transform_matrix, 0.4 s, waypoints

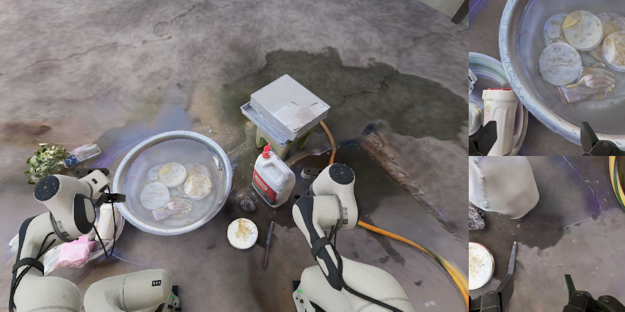R 287 -289 293, 14 1 -99, -15 -99 -3, 57. L 325 465 329, 31 -6 -95, -2 -100 6, 88. Camera -110 9 1282, 55 -2 -84, -4 -100 0
right matrix: 0.979 -0.148 0.139 0.287 -0.150 -0.989 0.008 -0.289 0.137 -0.029 -0.990 0.293; gripper: 0.057
left matrix: 0.949 -0.022 0.313 0.325 -0.004 -0.998 -0.060 0.465 0.314 0.056 -0.948 0.329; gripper: 0.088

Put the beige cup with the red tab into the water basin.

right matrix: 0.976 -0.214 -0.030 0.257 -0.213 -0.976 0.040 -0.237 -0.038 -0.033 -0.999 0.246; gripper: 0.050
left matrix: 0.975 -0.050 0.217 0.316 -0.036 -0.997 -0.068 0.511 0.219 0.058 -0.974 0.305
